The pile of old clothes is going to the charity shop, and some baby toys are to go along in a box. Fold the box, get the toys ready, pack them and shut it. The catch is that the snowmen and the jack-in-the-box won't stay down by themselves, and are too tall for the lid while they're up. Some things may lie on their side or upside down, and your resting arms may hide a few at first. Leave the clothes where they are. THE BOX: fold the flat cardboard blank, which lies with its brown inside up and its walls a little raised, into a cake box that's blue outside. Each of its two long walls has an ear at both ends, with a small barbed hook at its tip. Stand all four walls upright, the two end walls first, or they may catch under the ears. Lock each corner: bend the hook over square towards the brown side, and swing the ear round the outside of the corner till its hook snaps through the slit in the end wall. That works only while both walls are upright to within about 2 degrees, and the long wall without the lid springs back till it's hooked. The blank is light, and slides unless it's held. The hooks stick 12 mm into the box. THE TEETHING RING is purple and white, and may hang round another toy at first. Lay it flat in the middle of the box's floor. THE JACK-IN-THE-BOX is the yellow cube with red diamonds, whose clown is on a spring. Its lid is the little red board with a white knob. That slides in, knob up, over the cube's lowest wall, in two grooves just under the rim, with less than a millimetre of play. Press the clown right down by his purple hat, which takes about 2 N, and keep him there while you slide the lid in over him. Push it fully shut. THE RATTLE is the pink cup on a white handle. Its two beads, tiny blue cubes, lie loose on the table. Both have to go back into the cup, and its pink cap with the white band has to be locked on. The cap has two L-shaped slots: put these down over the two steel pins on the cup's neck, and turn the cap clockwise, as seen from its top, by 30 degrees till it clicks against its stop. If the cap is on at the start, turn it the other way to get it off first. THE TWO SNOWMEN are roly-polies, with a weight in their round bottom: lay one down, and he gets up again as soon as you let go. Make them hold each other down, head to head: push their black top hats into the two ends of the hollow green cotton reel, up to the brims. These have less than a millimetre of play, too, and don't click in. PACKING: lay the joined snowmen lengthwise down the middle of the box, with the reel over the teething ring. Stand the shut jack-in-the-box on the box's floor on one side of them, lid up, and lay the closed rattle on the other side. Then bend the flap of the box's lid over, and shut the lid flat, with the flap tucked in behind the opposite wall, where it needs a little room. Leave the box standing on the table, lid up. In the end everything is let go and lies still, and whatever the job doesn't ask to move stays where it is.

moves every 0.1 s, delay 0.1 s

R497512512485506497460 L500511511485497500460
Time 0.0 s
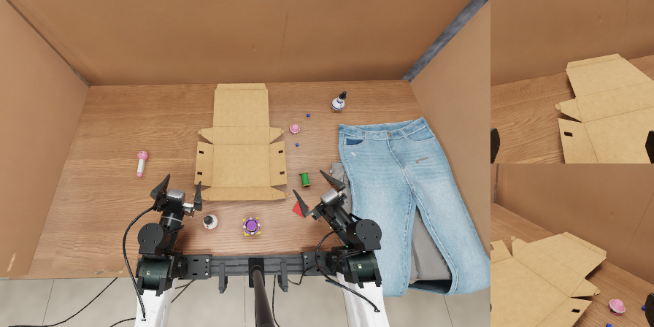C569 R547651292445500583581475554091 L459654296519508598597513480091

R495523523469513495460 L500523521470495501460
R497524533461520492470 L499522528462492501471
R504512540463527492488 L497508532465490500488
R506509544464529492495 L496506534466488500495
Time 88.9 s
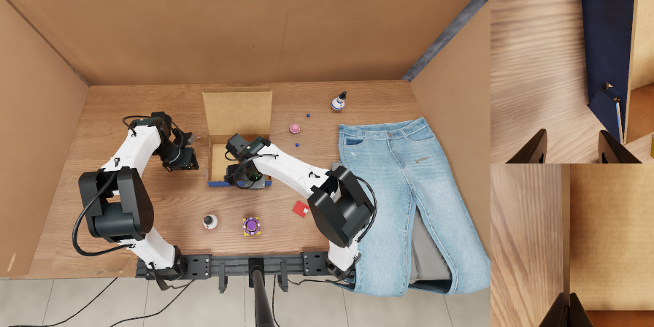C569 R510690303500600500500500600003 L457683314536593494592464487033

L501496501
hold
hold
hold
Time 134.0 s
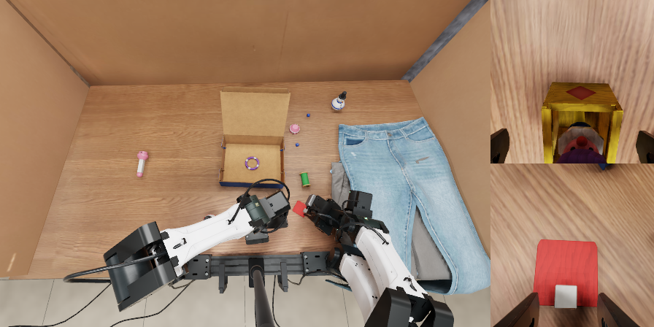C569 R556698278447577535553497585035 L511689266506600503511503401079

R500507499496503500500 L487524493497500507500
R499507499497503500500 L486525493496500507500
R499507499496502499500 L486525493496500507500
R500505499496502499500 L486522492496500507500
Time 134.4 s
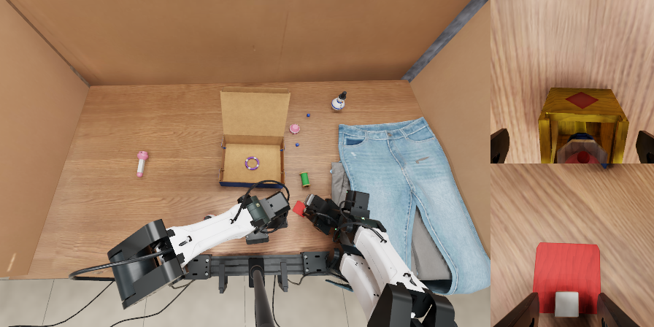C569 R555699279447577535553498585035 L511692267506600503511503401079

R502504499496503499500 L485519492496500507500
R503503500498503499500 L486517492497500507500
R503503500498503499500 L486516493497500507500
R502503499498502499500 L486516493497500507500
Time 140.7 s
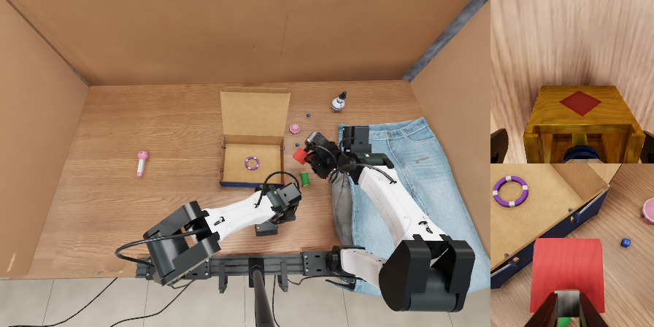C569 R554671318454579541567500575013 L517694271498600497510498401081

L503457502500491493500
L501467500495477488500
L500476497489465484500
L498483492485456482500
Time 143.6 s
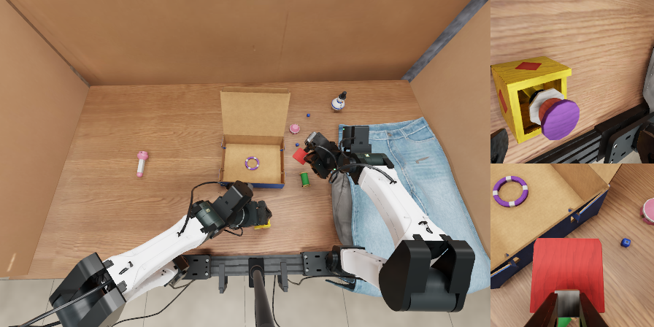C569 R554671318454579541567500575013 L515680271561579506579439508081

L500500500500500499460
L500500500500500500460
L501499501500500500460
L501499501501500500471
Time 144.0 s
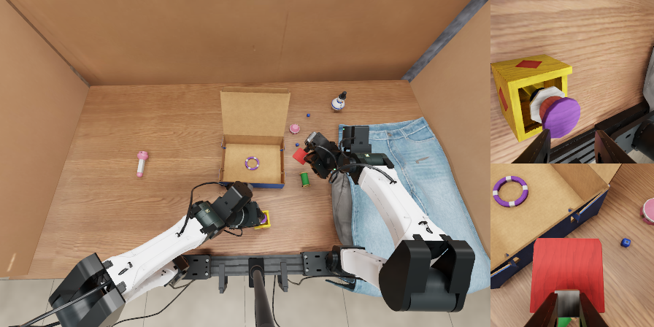C569 R554671318454579541567500575013 L515680270561579506579439508005

L501499501501500500495
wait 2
L500499502
R497500486500498500490
R495499471500497500490
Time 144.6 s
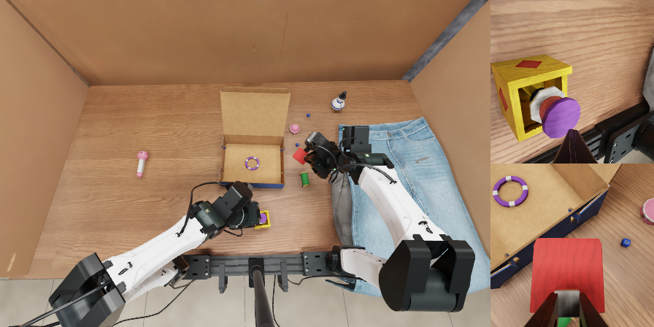C569 R554671317454579541566500575013 L515680270561579506579439508000

R493498458501495500490
R494500465501496500490
R492503465500495500490
R491507459499494500490
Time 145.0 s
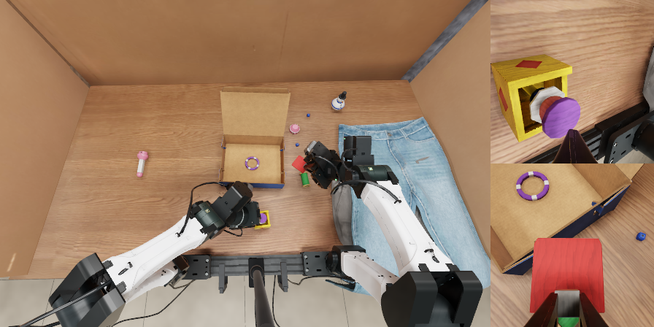C569 R552668308453578540564499577013 L515680270561579506579439508000

R489507451499493500490
R492505466500495501490
R491506467500494501490
R489508461498492500490
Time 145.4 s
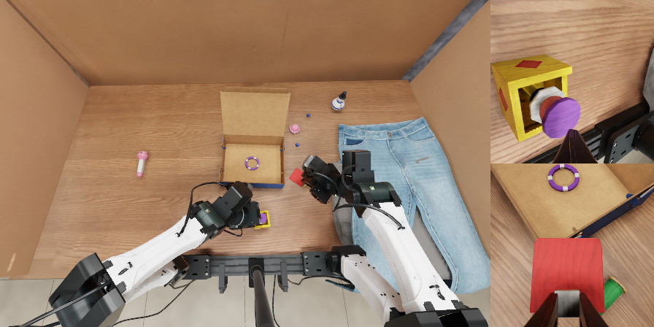C569 R549668297451578538560499580013 L515680270561579506579439508000

R486509452498491500490
R490507467500493500490
R491511468499494500490 L501504499
R489515463497493500490 L501508499500499499500
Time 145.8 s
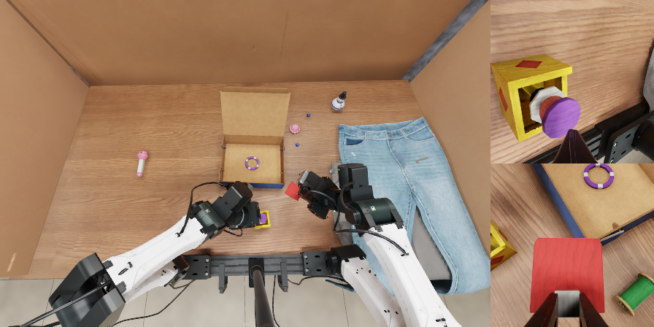C569 R544667285447578534551498586013 L515680271562579506578438507000

R488516458497493500490 L500514497
R488525465498494499490 L496523493497499503500
R490533474497495499490 L494527492496499504500
R493537480496497498490 L493528493495499505500
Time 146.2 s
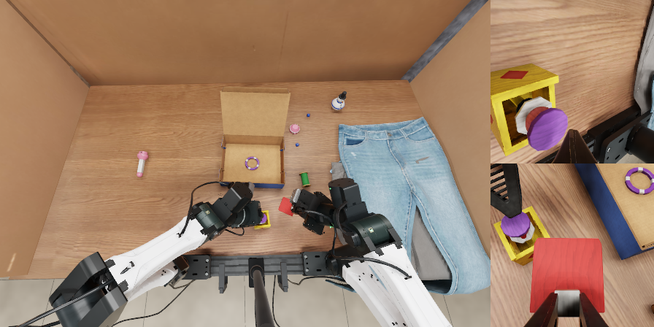C569 R538671273442577527540498592013 L517681272565576509576435505000

R498527487497500498490 L493524493495499505500
R499525492497501498490 L494523493496500504500
R498523497 L494522494496500504500
R499526496498501498490 L493524493496500504500
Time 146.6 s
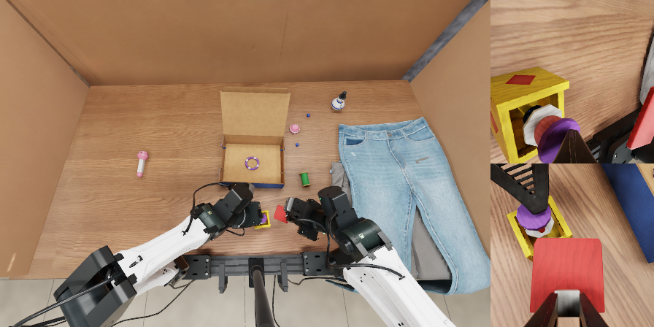C569 R535677271441577525537499593013 L517684272564576509576435506000

R500524496498502498490 L492523492496499504500
R501522496498502498490 L492523492495499505500
R502521496497502497490 L492522492495500505500
R502520496497502497490 L492523492495500505500
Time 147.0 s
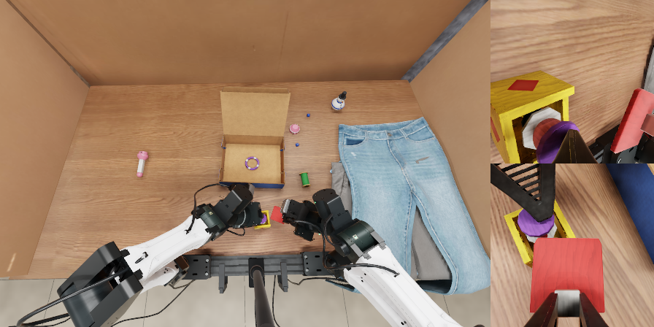C569 R533680271440576525536498593013 L517686272565576509576435506000

R502520496498502497490 L492524491496500505500
R501520496498502498490 L491525491496500505500
R503518496498503498490 L491523491495500505500
R505516496497503498490 L491520491495500505500
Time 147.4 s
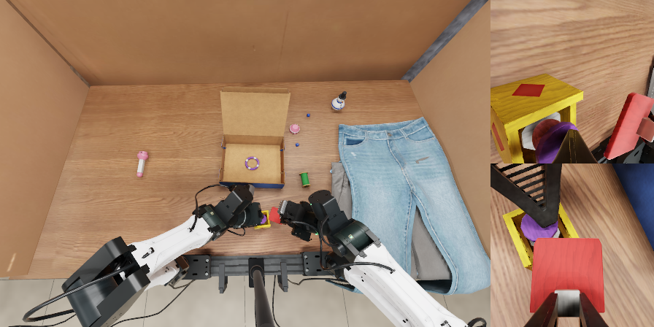C569 R532683271440577524536499593013 L518688272565576509575435506000

R505513497498503498490 L491518491495500505500
R505512498499502498490 L491517491495500505500
R505512498499502498490 L491517491496500505500
R505512497499502498490 L491517491496500505500
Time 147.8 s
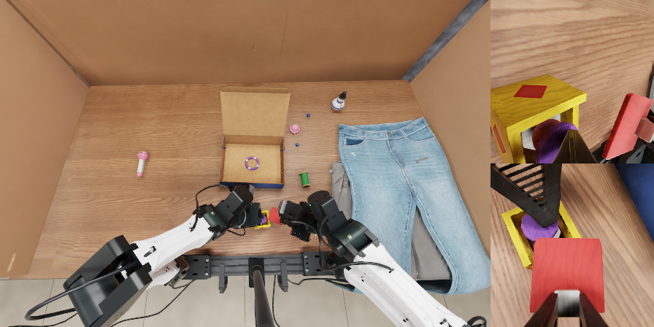C569 R532684270441577524537499593013 L517689272564576509576435506000

R504509498 L492514492496500504500
R502505499 L495509495497500503500
L498505497
L498503498
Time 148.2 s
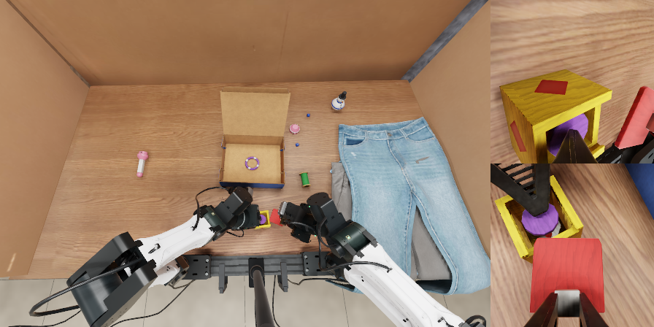C569 R533686270443578524538500592013 L516692271562578507578438508000

L499502498
L499502498
L499502498
L499502498
L499501498
L499501499
hold
R499502501
R498505501
R498507501
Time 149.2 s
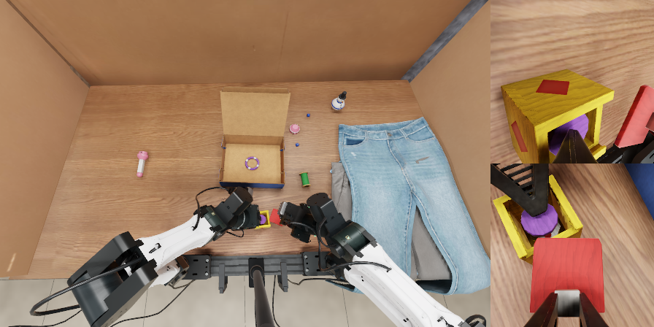C569 R533686270442577525538499592013 L516692271562578507578438508000

R500509499
R501509499
R501508500
R500505500
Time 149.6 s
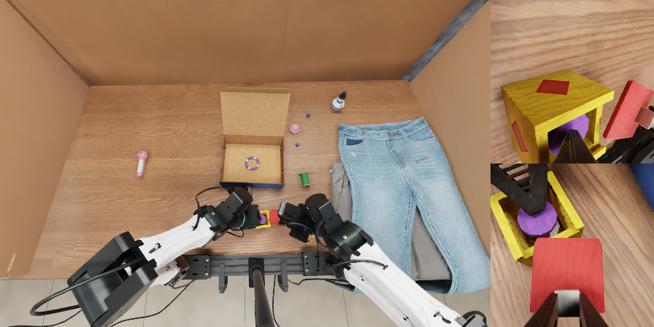C569 R533689270442578525538499592013 L516692271562578507578438508000

R501502500
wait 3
R500501499500497500490
R499501498500494500490
R498500496500491500490
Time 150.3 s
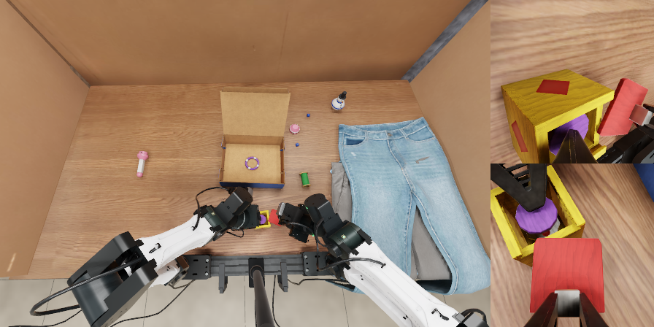C569 R533690270442578523537500593013 L516692271562578507578438508000

R497499495500489500490
R497499494500488500490
R498499493500487500490
R498499493499490500490
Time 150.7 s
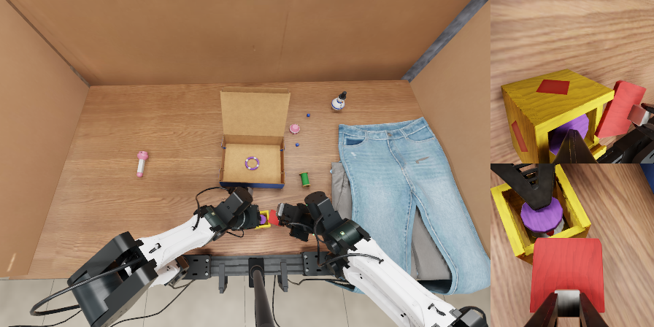C569 R532690270441578520530499595013 L516692271562578507578438508000

R498498494500492501490
R499498495499495501490
R500498496499496500490
R500499497499497500490
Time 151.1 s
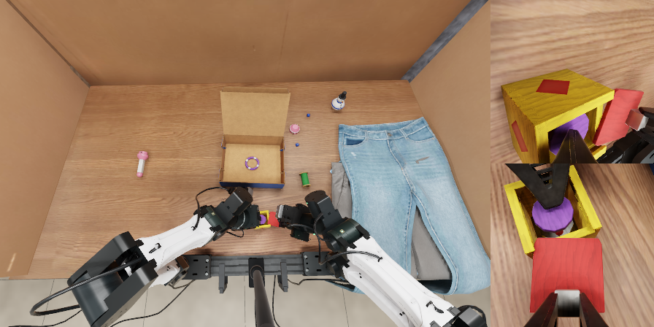C569 R532690269439578517526499597013 L516692271562578507578438508000

R500498498
R499498498
R499498499
R499498499
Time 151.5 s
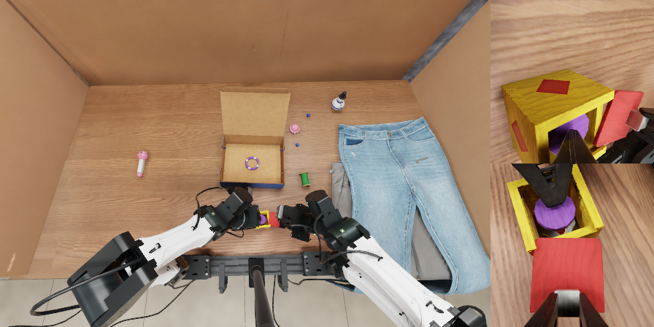C569 R532690269440578516524499597013 L516692271562578507578438508000

R498498499
R498499499
R498498500
R499499500
hold
R498499499
R498499500500496500490
R499499501500494500490
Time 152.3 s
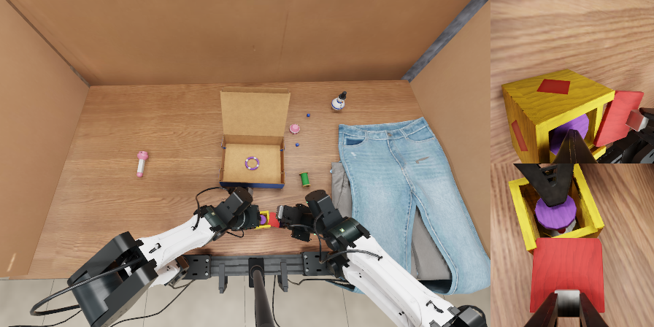C569 R532690269440578515524499597013 L516692270562578506578438508000

R498499502500491500490
R498499502501489500490
R497499503502488500490
R498500502502488500490
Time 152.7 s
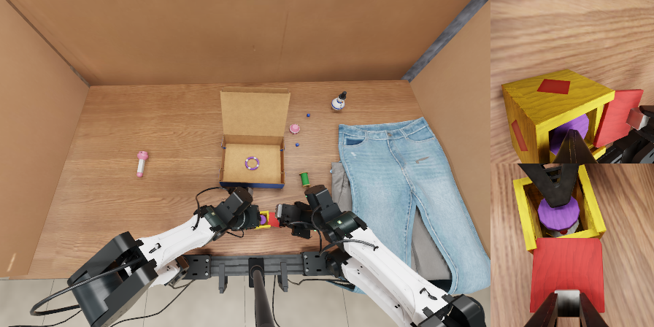C569 R532690269439579508515501599013 L516692270562578506578438508000

R499501502502488500490
R499501501502488500490
R498501501502488500490
R498501501502488500490
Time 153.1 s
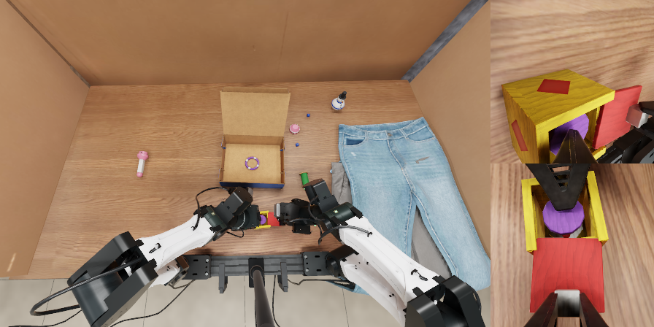C569 R531690270439579501504501600013 L516692270562578506578438508000

R498501501502488500490
R498501501502489501490
R499501500502492501490
R500501499501495500490
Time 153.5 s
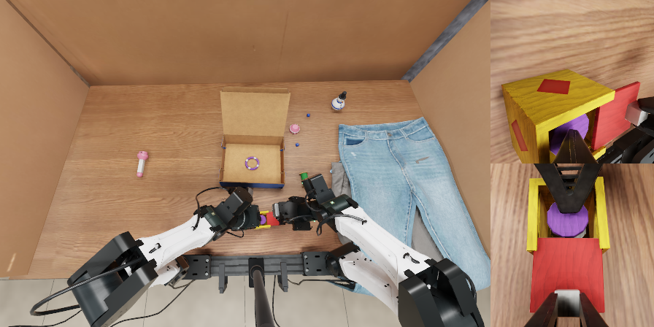C569 R530690271439579496493500600013 L516692270562578506578438508000

hold
hold
R501501499
R501501499
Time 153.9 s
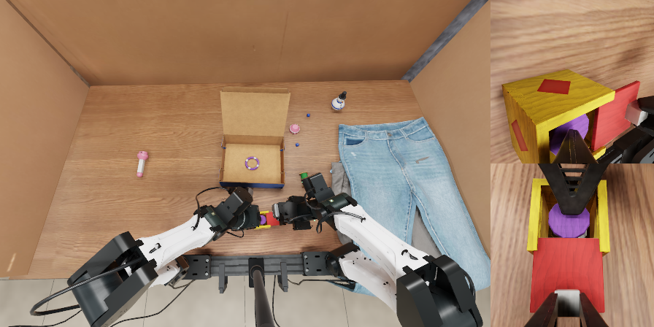C569 R530690271439579495491499600013 L516692270562578506578438508000

R501501499
R501501499
R501501499
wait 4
R497501499
R494500499
R494500500
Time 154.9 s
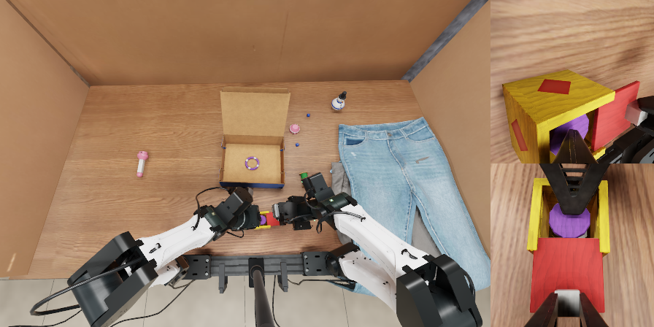C569 R530690271439579495491500600013 L516692270562578506578438508000

R492500499500502500490
R490499499
R491499499
R491499499
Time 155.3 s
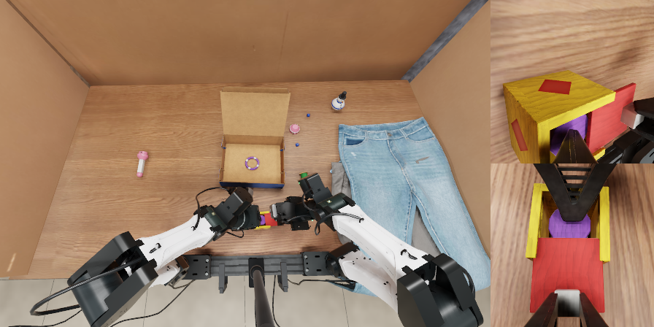C569 R529690271440580495491500600013 L516692270562578506578438508000

R490499499499502501490
R492499499
R494499500
R495499500
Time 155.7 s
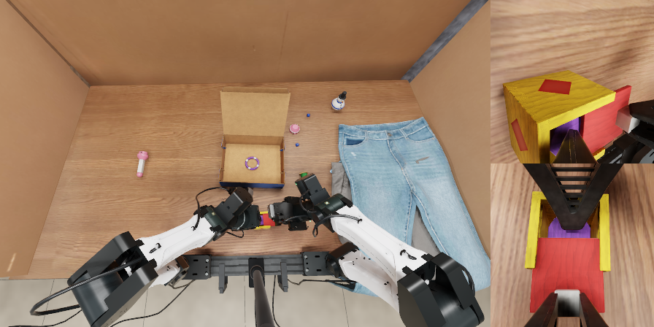C569 R527690271440580495492501600013 L516692270562578506578438508000

R495499500
R495499500
R495499500
R497499500
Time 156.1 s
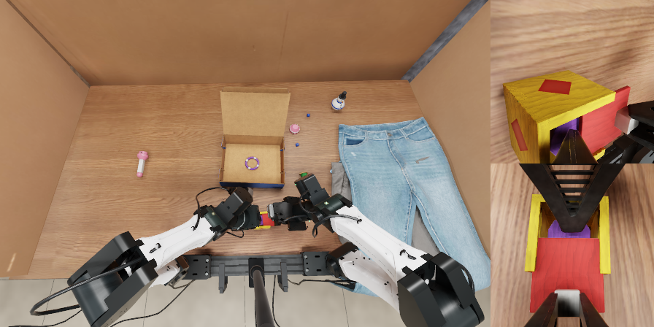C569 R527690271440580495493501600013 L516692270562578506578438508000

R498499500
R498499500
hold
hold
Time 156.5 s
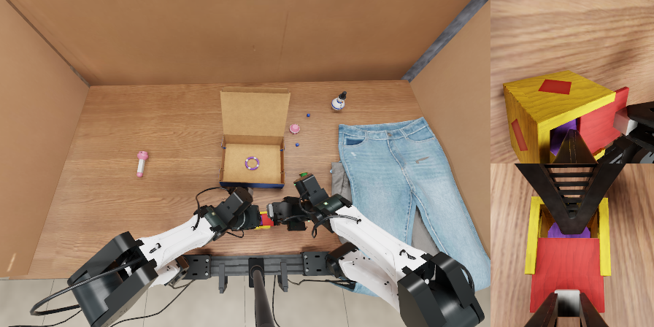C569 R526690270440580495493502600013 L516692270562578506578438508000

hold
L498485499501502500500
L495471498500504501500
L488467498502505499500
R502500502 L487466504505506494500
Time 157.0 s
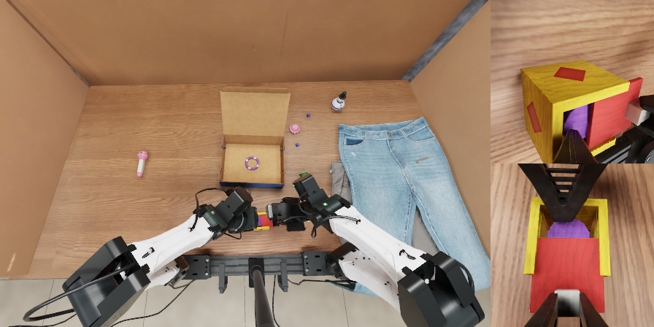C569 R525689270438578494492501600013 L511691267555584501583445510000

R503501503 L486478506506505492500
R503502502 L490488505506505491500
R503501502 L496493500505506491500
R503501502 L503498498503506492500
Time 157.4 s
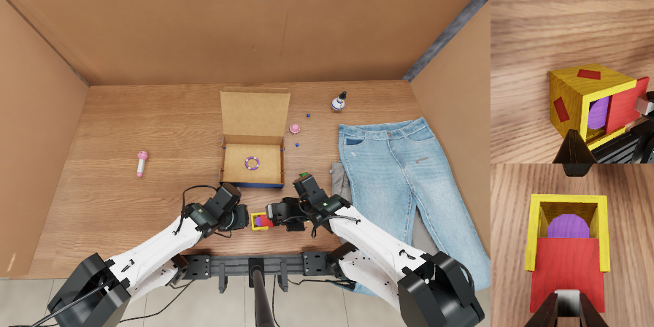C569 R525689270438578494492502600013 L503690269553585503584447510000

R502501502 L510498500504506491500
R502501501 L511500500503505491500
L509503497501504493500
L509501497500504493500
